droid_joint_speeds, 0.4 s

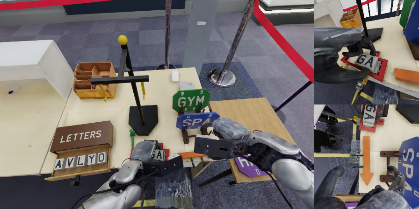R joints -27 -38 38 -103 16 27 22, 395 -198 170, 0 32 -95, 100 6 2, 77, tips 72 59 133, 64 161 132, 38 110 68, 21 117 74, -1 120 70. L joints -28 -11 -52 -49 -42 5 21, 391 -33 31, 5 -41 -91, -100 -2 -4, 35, tips 54 -105 133, 45 -157 139, 17 -115 74, -1 -124 83, -22 -128 77. Camera 227 -36 638, 58 0 -82, -4 -100 -3

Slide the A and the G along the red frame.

[0.00, 0.00, 0.00, 0.00, 0.00, 0.00, 0.00, 0.25, 0.000, 0.000, 0.000, 0.000, 0.000, 0.000, 0.000, 0.000, 0.000, 0.000, 0.000, 0.000, 0.000, 0.000, 0.000, 0.04, 0.15, 0.02, -0.18, 0.03, -0.07, -0.01, 1.00, 0.000, 0.000, 0.000, 0.000, 0.000, 0.000, 0.000, 0.000, 0.000, 0.000, 0.000, 0.000, 0.000, 0.000, 0.000]
